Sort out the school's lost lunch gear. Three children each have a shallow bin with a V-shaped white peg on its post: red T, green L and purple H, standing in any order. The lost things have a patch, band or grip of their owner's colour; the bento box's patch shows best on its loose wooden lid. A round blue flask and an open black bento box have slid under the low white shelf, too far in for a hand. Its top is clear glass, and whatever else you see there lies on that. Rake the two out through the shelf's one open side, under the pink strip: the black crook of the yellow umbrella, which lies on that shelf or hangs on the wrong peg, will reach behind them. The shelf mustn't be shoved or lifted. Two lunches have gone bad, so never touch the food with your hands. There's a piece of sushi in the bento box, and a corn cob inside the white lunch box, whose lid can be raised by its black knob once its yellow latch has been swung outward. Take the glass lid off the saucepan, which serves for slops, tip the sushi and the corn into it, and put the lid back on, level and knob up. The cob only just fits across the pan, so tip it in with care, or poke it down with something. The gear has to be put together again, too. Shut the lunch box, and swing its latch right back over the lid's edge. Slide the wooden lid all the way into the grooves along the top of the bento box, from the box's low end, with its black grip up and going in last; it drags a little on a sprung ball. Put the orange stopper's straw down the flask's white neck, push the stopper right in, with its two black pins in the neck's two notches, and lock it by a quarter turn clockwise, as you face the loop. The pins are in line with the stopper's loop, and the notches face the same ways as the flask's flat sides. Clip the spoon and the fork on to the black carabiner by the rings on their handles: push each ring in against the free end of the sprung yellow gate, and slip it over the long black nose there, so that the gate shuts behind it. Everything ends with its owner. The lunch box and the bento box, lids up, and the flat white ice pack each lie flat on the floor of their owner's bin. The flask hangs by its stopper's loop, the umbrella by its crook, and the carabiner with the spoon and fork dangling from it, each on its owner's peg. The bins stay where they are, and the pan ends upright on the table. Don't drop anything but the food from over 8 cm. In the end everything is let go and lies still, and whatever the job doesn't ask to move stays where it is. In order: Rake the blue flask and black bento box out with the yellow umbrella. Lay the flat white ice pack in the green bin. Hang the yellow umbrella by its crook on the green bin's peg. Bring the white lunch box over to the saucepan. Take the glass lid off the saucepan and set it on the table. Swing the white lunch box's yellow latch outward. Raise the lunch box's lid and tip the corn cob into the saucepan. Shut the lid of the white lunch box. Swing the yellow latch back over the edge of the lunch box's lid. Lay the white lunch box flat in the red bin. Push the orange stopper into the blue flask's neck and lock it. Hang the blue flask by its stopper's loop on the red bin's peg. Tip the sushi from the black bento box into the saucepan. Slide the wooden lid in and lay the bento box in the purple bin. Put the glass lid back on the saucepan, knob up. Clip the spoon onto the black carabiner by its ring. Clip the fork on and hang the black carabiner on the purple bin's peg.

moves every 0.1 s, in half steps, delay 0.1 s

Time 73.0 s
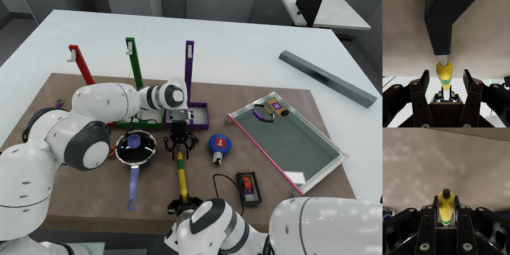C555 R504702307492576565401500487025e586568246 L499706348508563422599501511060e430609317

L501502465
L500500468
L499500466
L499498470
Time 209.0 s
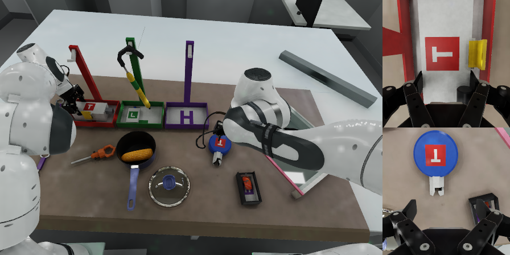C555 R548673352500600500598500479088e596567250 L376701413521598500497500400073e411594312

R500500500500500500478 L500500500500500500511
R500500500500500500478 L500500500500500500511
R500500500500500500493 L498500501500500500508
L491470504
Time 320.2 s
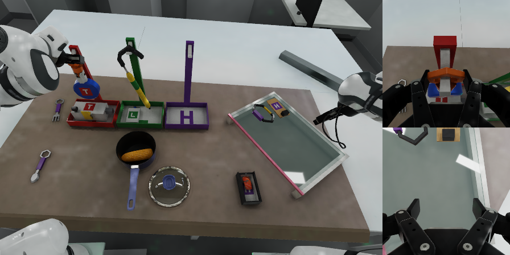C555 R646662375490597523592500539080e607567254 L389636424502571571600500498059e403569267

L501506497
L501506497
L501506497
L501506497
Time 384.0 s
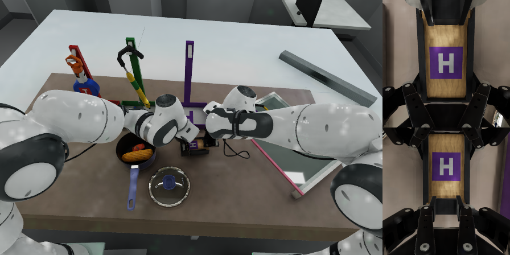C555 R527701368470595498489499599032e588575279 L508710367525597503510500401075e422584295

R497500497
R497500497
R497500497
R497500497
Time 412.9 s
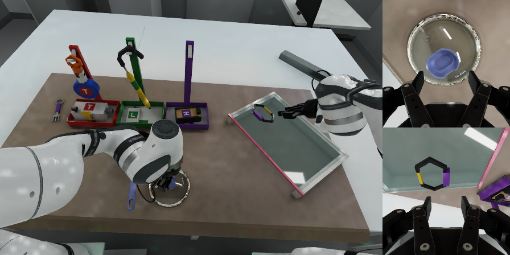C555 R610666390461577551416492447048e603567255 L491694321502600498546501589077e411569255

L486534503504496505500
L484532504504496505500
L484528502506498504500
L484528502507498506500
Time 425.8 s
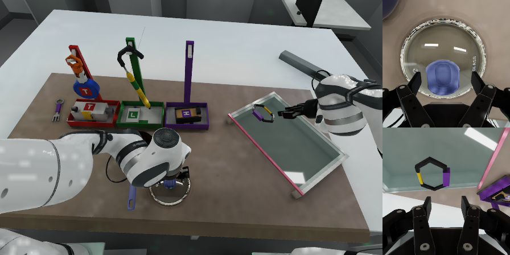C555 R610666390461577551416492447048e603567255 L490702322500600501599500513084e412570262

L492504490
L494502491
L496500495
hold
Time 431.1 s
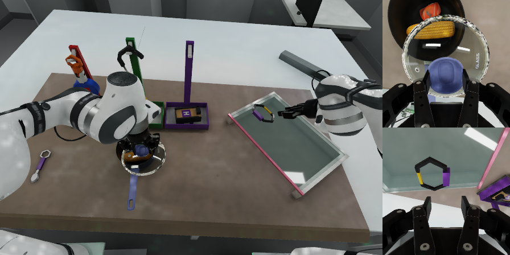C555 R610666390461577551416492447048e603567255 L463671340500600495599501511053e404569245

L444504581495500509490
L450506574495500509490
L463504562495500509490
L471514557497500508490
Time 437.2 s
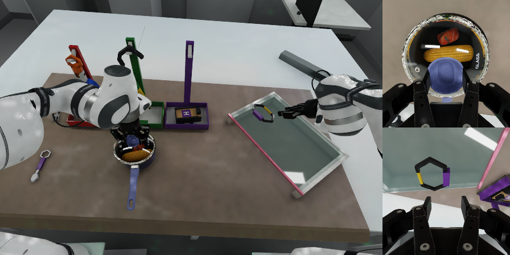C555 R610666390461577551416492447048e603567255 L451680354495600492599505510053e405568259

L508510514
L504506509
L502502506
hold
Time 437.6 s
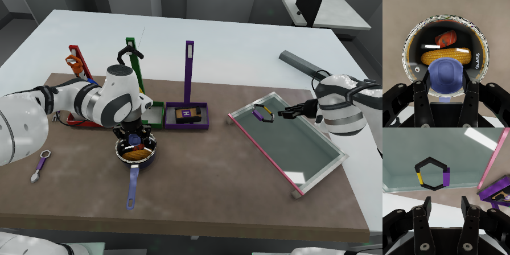C555 R610666390461577551416492447048e603567255 L452681355496600492599505510053e405569262

hold
L498500501504498499490
L498502501506498498490
L497504499507500497490
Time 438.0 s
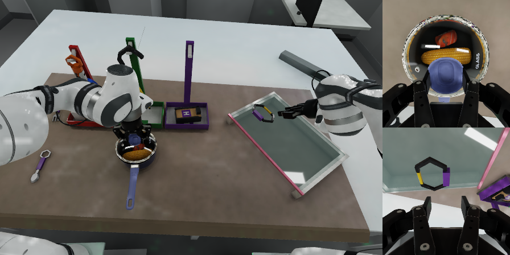C555 R610666390461577551416492447048e603567255 L452681356496600492599505510053e406569262

L497506497509500496490
L495508493510500494490
L494508490510500494490
L492506486510500494490
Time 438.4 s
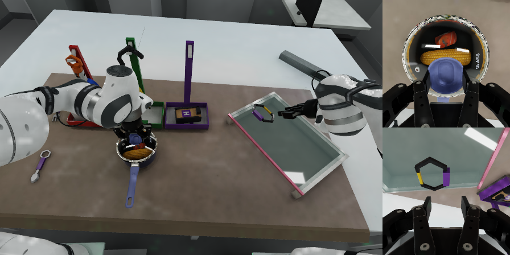C555 R610666390461577551416492447048e603567255 L453682357497600494599504510053e405569262

L491504482510500494490
L490504480510500494490
L488502477509500494490
L490502476507500495490
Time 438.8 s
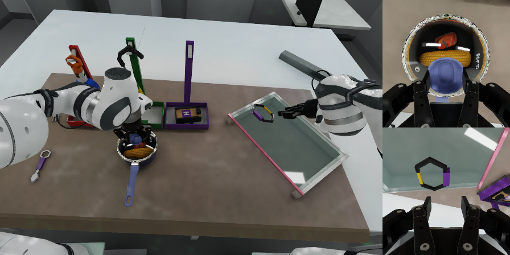C555 R610666390461577551416492447048e603567255 L453683357498600497599503511053e405569261

L490504476507500495490
L493504477505500496490
L493504477505500496490
L493504477
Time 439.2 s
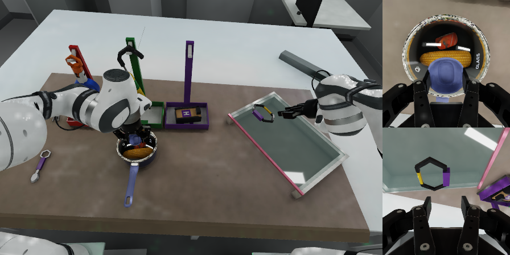C555 R610666390461577551416492447048e603567255 L452683357498600499599502511053e405569260

L493504477
L493504477
L493504477
L493504477
L493504477
L493504477
L493504477
L497502488501500497524
L500498500500500500524
L500498500500500500524
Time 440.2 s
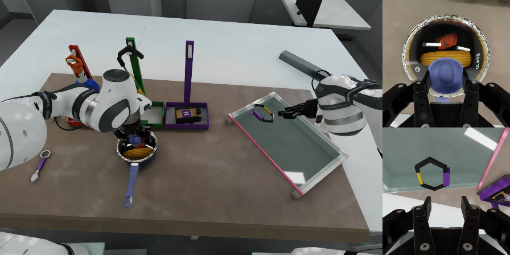C555 R610666390461577551416492447048e603567255 L452683357498600499599502511056e405569260

L499500498500500500518
L498474494498500501506
L494448491
L493440488
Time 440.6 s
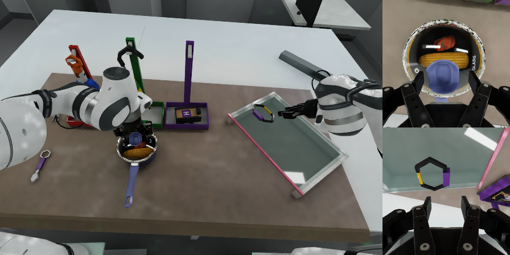C555 R610666390461577551416492447048e603567255 L453680359499600500599501511077e405569260

L484434483
L473434476
L449450469
L427464463500502500500
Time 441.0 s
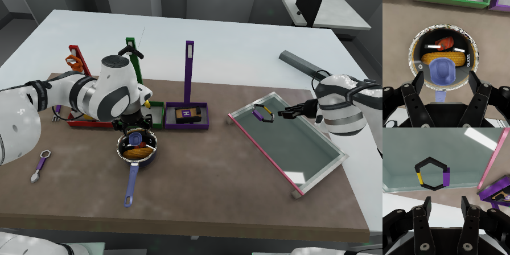C555 R610666390461577551416492447048e603567255 L453672360498600499599502511077e405568258

L408486457
L393504452502508499500
L385516445502508499500
L409516446502508499500
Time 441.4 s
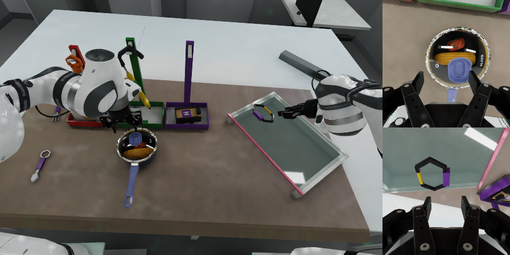C555 R610666390461577551416492447048e603567255 L443669360497600499599503512077e403568253

L412516447504508499500
L411516450504510499500
L400520450504510499500
L415518454504508499500
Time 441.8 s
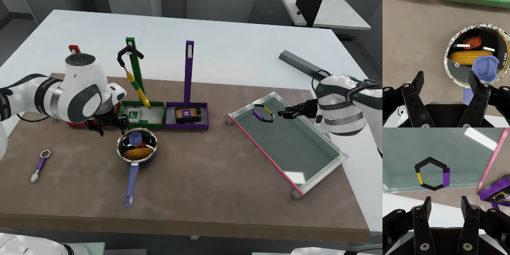C555 R610666390461577551416492447048e603567255 L431671357497600499599503511077e401568248

L412518453506508498500
L410518452506508498500
L400520450506510500500
L416516452504510500500
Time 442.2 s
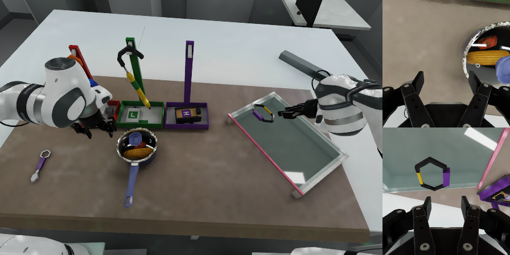C555 R610666390461577551416492447048e603567255 L419673356498600500600502510077e400569244

L416516452506510500500
L416518452506510500500
L406520449506510498500
L422518451504508499500
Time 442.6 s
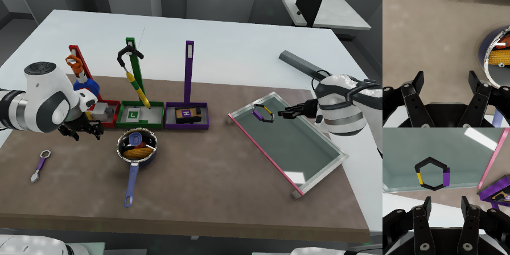C555 R610666390461577551416492447048e603567255 L407675354498600501600502508077e399569240

L422518451506508498500
L421518452506510498500
L413522451506510500500
L429518453506510498500
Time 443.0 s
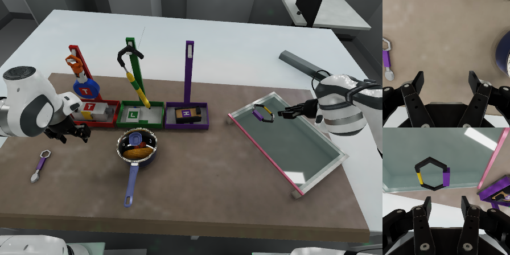C555 R610666390461577551416492447048e603567255 L394677352498600502600502507077e398569238

L429518453506510498500
L428518454506510498500
L418520451506510498500
L436518454506508498500
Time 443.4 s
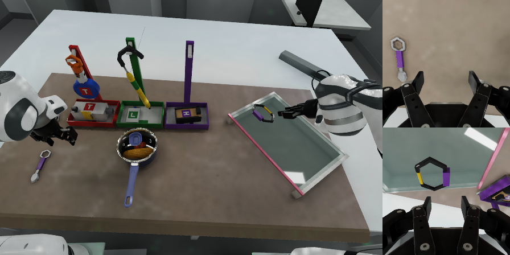C555 R610666390461577551416492447048e603567255 L382679350498600502600502506077e397570237

R494510507 L436520454506510498500
R491518514 L435520455506510498500
R485528521 L426522454506510498500
R487530522 L442520457506510498500
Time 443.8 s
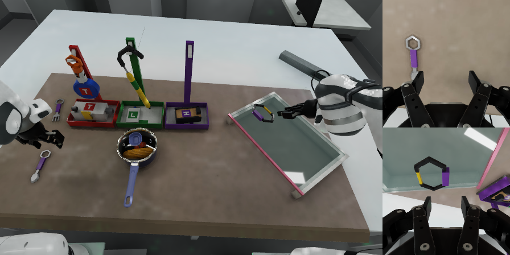C555 R609666390461577551416492446048e603567255 L370680347498600504600501505077e396570237

R488538529 L441522459506510498500
R486542536 L437524461504510499500
R484544541 L431526463504510499500
R479550549 L429532464503510497500
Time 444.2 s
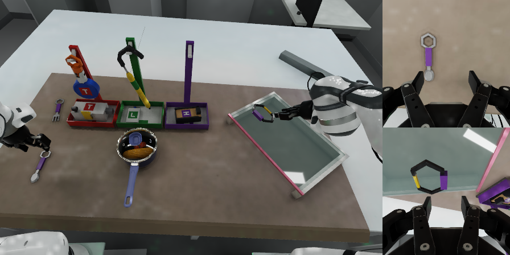C555 R607670390461578549416492447048e603567258 L358682344498600506600501503077e396570236

R477554556 L433538467503510497500
R482544552 L457534474501510497500
R484544552 L473544481499508498500
R486540551 L488548486499508498500
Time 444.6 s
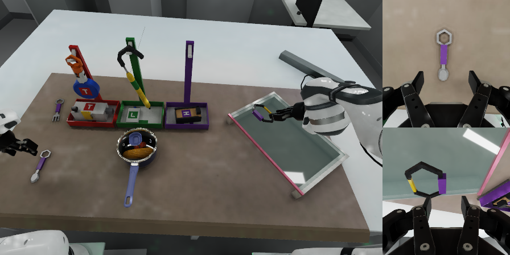C555 R604676393461578549416491447048e603568263 L348685341499600507600501502077e394570238

R489534548506500500500 L493548488500508500500
R489530543506500500500 L499548487499508498500
R492526540506500500500 L505546485501508497500
R493522535 L509542484501508497500
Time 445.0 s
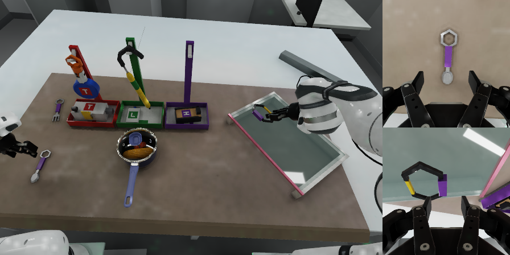C555 R602679396461578549416491447048e603570267 L345689342498600506600501502077e393569243

R494520535 L513538484501508497500
R494520533 L515536483503508497500
R496518532 L517530483503506497500
R495518530 L517530483502506495500
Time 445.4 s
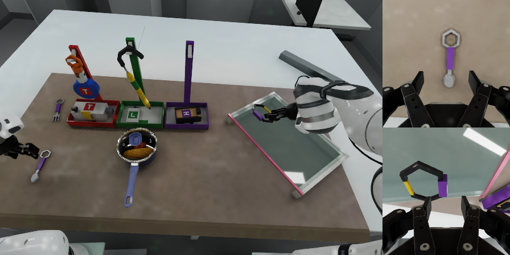C555 R602681397461577550416491447048e603570269 L344693342498600506600502501077e392569246

R497520531 L519530484502506495500
R497518529 L519526484502506495500
R499516529 L520522486502506495500
R498514527 L520518486502506495500
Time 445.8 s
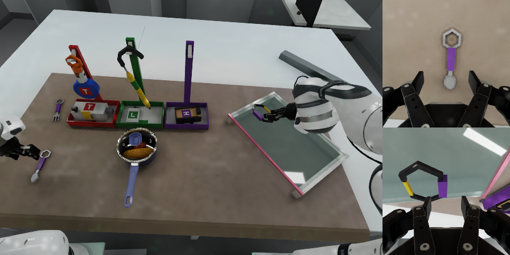C555 R601681398461577550416491447048e603570270 L344695342497600506600502501077e392568248

R498514527 L520516486502506495500
R498512527 L520514486502506495500
R498512527 L520514486502506495500
R498514522 L520512486502506495500
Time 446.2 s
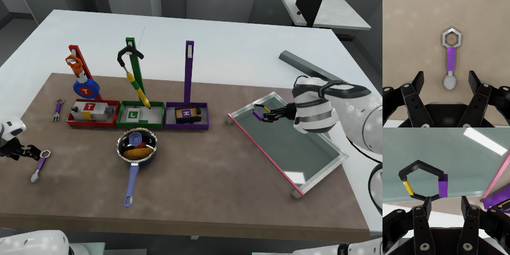C555 R601682399461577550416492447048e603571271 L344696341498600506600502500077e392568248

R500512517 L518506491502504495500
R502506510 L513500495
R503500503 L508494499
R504494499 L507492501
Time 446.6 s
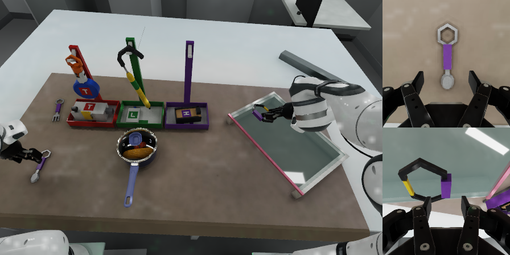C555 R601684402461577551416493447048e603572274 L346698340499600506600501498077e392568248

R502492495 L505490502
R501494493 L504492500
R500494494 L504494499
R497494493 L503496497
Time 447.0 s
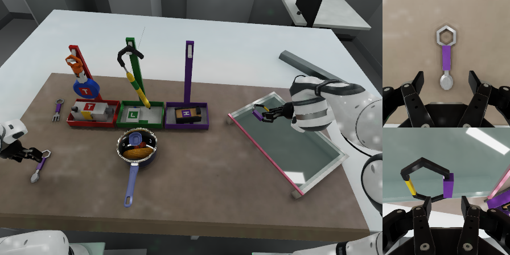C555 R601684402461577551416493447048e603572274 L346697340500600507600500498077e392568247

R497494493 L503498497
R497494493 L501500497
R497494493
R499496492
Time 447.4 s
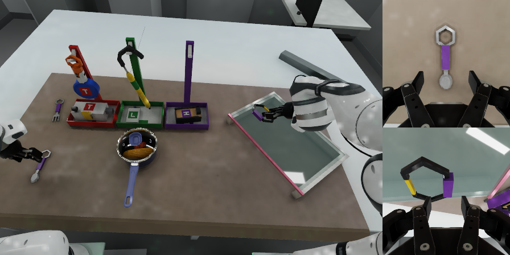C555 R601683402461576552416493447048e603572274 L347697340500600507600500498077e392569246

R499498492
R499502492
R499504492
R498502494
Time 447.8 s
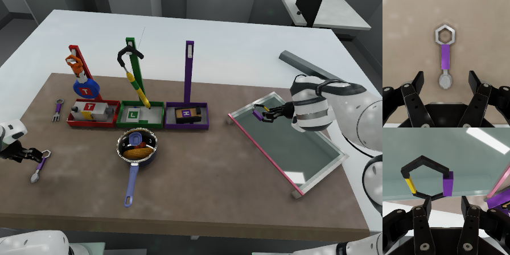C555 R601683402461576552416493447048e603572274 L347697340500600507600500498077e392569246

hold
hold
hold
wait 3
R496510506 L497518503500498500468
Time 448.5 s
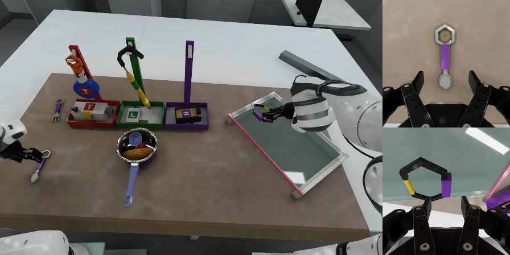C555 R601683401461576551416493447048e603572273 L347697340500600507600500498077e392569246

R492518512 L497534503500498500468
R488526518 L498552505500500500468
R486534523 L497568508501500502483
R485542527 L497578508
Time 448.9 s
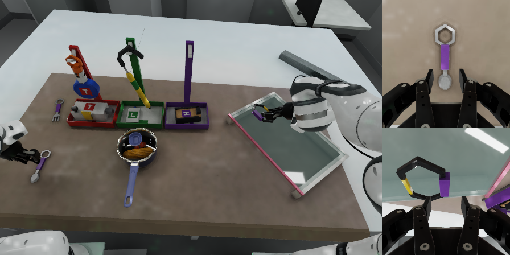C555 R600683401460576551416492447048e603572274 L347699340501600507600499499046e391568248

R487544533 L495580509
R493538535 L494564507
R493536542 L493550505
R494536543 L493538503
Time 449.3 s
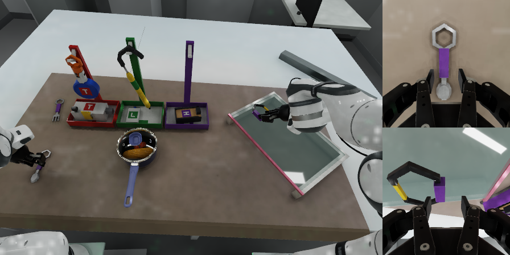C555 R597687402459576550416491446048e602573276 L347707340501600507600499500045e390568255

R495532541 L493528503
R495532541 L493524503
R495530541 L493524503
R495530541 L494526502
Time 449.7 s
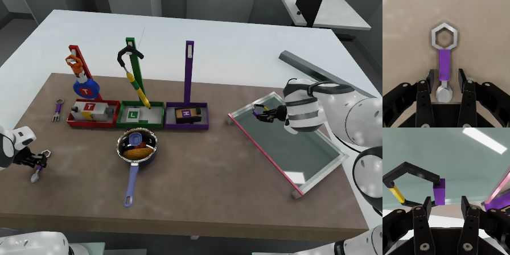C555 R596690403459576550416491446048e602574279 L347709340501600507600499500045e389569258

R498526538 L494524502
R497528536 L494526502
R497528536 L494526502
R497528536 L494524502
